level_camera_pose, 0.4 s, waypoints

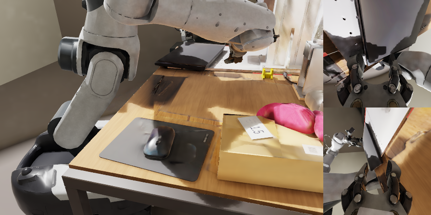R 233 219 828, 3 46 89, 20 87 -46, 52. L 120 272 1250, 0 78 -62, -39 -57 -72, 68. Camera 325, -2 46 89, 100 4 0
R558555457503546589520587454052 L530568562500578438461443428068

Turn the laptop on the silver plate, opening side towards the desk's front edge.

L526568559501577437464441427067
